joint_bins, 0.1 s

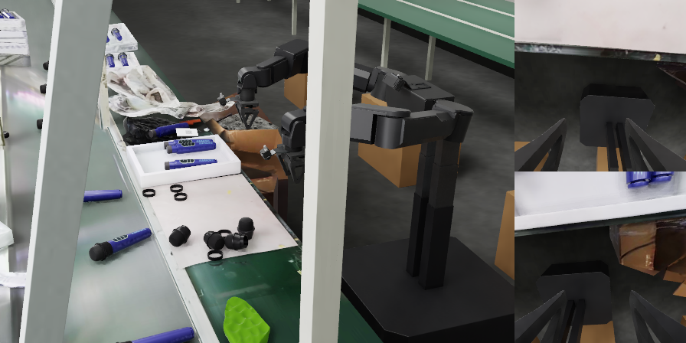R joints -105 39 103 -80 -104 -45 87, 648 -266 135, 3 0 -100, -9 -100 0, 63. L joints 104 -30 -102 81 106 54 -85, 642 192 122, 0 0 -100, 8 -100 0, 60. Torso joints 180. Base. Camera 1336 1955 995, -28 -87 -41, -95 31 0

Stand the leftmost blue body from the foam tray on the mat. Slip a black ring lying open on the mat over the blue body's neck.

128 128 128 128 128 128 128 162 128 128 128 128 128 128 128 156 128 132 130 128
